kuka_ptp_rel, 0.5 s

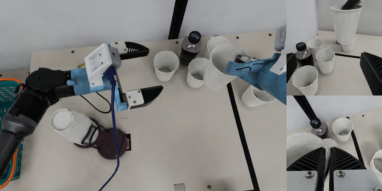R joints -4 73 -82 3 58 11, 369 -300 298, 71 -1 -71, -19 -97 -17, 7. L joints -24 105 -87 -83 57 97, 379 -79 276, 17 -96 -23, -98 -18 1, 95. Camera 166 -40 720, 32 -3 -95, -11 -99 -1

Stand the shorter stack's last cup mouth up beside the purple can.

R: PTP_REL {A1 -11.46, A2 -1.37, A3 2.19, A4 4.16, A5 -0.30, A6 -5.03}
R: GRIP(0.0)
L: PTP_REL {A1 -0.12, A2 -0.06, A3 0.08, A4 -0.04, A5 -0.11, A6 0.02}
L: GRIP(95.6)
